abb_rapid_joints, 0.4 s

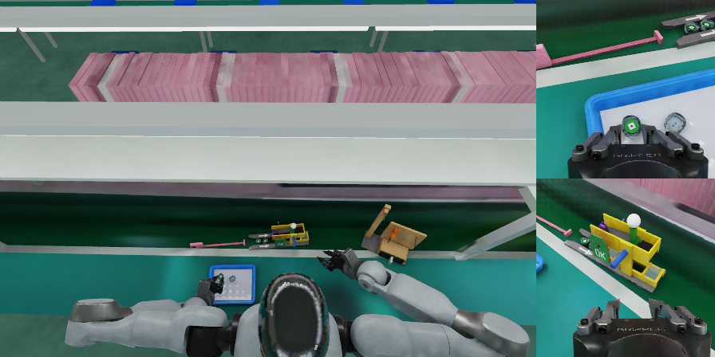R joints 22 0 -88 140 75 -29 12, 345 -169 186, 51 44 -74, 65 -76 0, 38. L joints 56 0 53 -128 -70 -12 -36, 284 297 19, 64 -13 -76, -21 -98 0, 26. Camera -81 37 1383, 57 3 -82, 2 -100 -2
T_ROB_R: MoveAbsJ [21.6,-0.4,-87.8,140.0,75.4,-29.2,12.5], vmax, fine, tool0;
T_ROB_R: g_MoveTo 37.5;
T_ROB_L: MoveAbsJ [56.3,-0.1,52.8,-128.1,-70.4,-11.9,-35.8], vmax, fine, tool0;
T_ROB_L: g_MoveTo 26.2;

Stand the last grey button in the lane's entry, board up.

T_ROB_R: g_MoveTo 38.2;
T_ROB_L: MoveAbsJ [56.2,-0.2,52.7,-128.2,-70.5,-11.5,-35.8], vmax, fine, tool0;
T_ROB_L: g_MoveTo 20.7;
